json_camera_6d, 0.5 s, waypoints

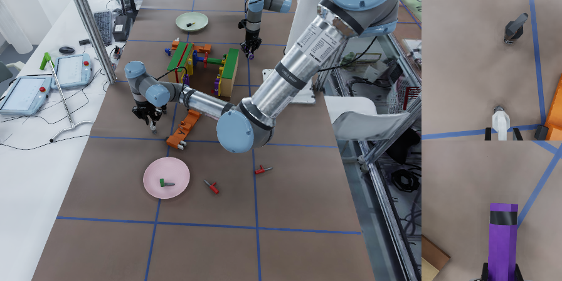R 232 -514 1555, 0 58 81, 90 -35 25, 31. L -278 -85 1209, 0 57 82, 99 12 -8, 29. Camera 1026, 0 -58 -82
{"right": {"position": [0.232, -0.514, 1.555], "rotation": [-0.427, -0.735, 0.526, 0.904, -0.348, 0.247], "gripper": 0.031}, "left": {"position": [-0.278, -0.085, 1.209], "rotation": [0.141, -0.812, 0.566, 0.990, 0.116, -0.079], "gripper": 0.029}}

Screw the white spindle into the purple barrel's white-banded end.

{"right": {"position": [0.232, -0.514, 1.555], "rotation": [-0.427, -0.735, 0.526, 0.904, -0.348, 0.248], "gripper": 0.000}, "left": {"position": [-0.276, -0.076, 1.227], "rotation": [0.147, -0.812, 0.564, 0.989, 0.119, -0.087], "gripper": 0.030}}
